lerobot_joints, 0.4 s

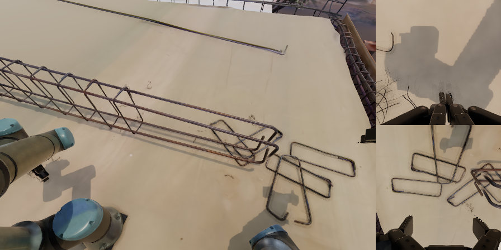R joints 46 -126 108 -94 -70 -41, 378 -405 418, 48 2 -88, -3 100 1, 87. L joints 134 -98 141 -127 -80 -120, 87 691 47, -20 6 -98, -27 -96 0, 4. Camera 1 -1 800, 59 19 -79, 30 -95 0
{"right_j1.pos": 45.7, "right_j2.pos": -125.9, "right_j3.pos": 108.5, "right_j4.pos": -93.9, "right_j5.pos": -70.1, "right_j6.pos": -41.3, "right_grip.pos": 100, "left_j1.pos": 134.4, "left_j2.pos": -97.9, "left_j3.pos": 140.6, "left_j4.pos": -127.3, "left_j5.pos": -79.6, "left_j6.pos": -119.7, "left_grip.pos": 4}

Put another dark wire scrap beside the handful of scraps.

{"right_j1.pos": 45.7, "right_j2.pos": -125.9, "right_j3.pos": 108.5, "right_j4.pos": -93.9, "right_j5.pos": -70.1, "right_j6.pos": -41.3, "right_grip.pos": 100, "left_j1.pos": 136.0, "left_j2.pos": -97.6, "left_j3.pos": 140.6, "left_j4.pos": -127.6, "left_j5.pos": -79.6, "left_j6.pos": -119.6, "left_grip.pos": 0}
